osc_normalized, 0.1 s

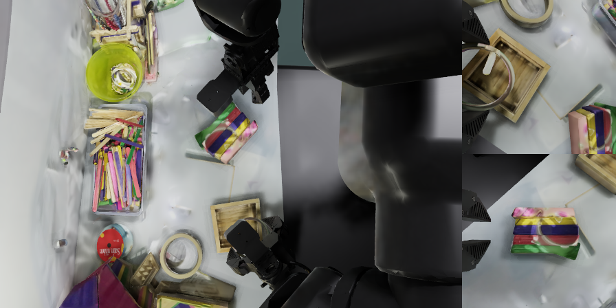R 141 -135 111, -9 7 -99, 78 -62 -11, 25. L 128 176 54, 23 -24 -94, -71 -70 0, 86. Camera 171 161 1131, 1 -15 -99, -100 -5 0

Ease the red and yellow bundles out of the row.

[0.000, 0.000, 0.000, 0.000, 0.000, 0.000, 0.55, 0.000, 0.003, 0.026, 0.000, 0.000, 0.000, -0.33]
